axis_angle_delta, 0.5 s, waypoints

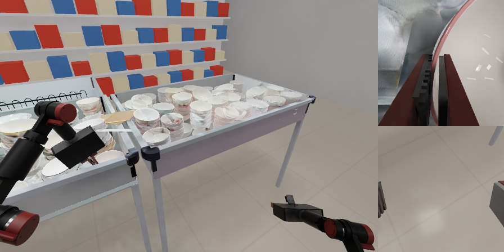R 615 -409 -115, 75 -1 -67, -2 -100 -1, 70. L 657 378 86, 28 -12 -95, 63 -73 28, 4. Base. Camera 100 -2 582, 87 0 -50, 0 -100 0

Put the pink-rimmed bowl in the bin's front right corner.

right position: 0.0 0.0 0.0
left position: 0.3 0.0 -1.8; rotation: -0.06 -1.00 -0.02 0.7; gripper: 0.0
base: 0.0 0.0 0.0
